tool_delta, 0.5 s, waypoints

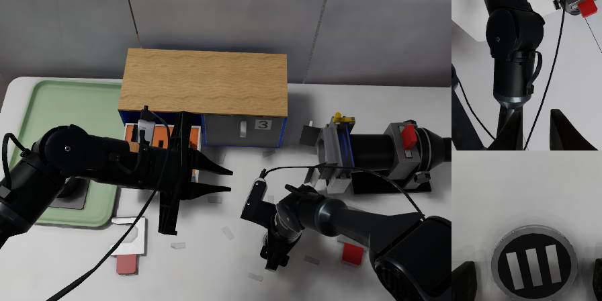R 109 935 257, -7 100 3, 38 0 93, 75. L -6 594 248, 85 52 6, 15 -34 93, 17. Camera 956, 0 90 45, 100 0 0

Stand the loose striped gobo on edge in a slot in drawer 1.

R498499516500500500501 L501500500501500500501
